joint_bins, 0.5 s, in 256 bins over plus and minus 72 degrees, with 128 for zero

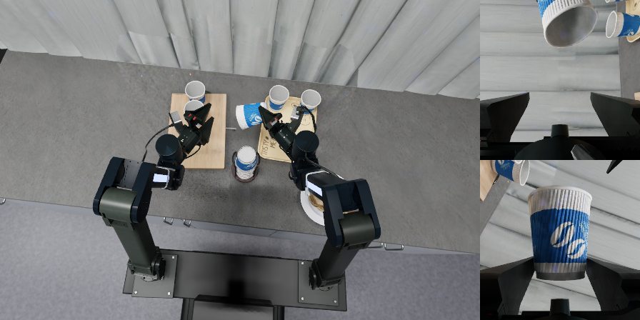R joints 15 112 48 61 -26 70, 471 -50 264, 77 64 -5, -17 28 94, 60. L joints -8 112 39 76 24 -90, 462 116 256, 86 -51 0, -1 -1 -100, 82. Camera 56 6 1002, 33 1 -94, 6 -100 1

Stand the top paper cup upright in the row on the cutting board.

136 139 138 130 148 152 176 112 131 134 124 113 129 255
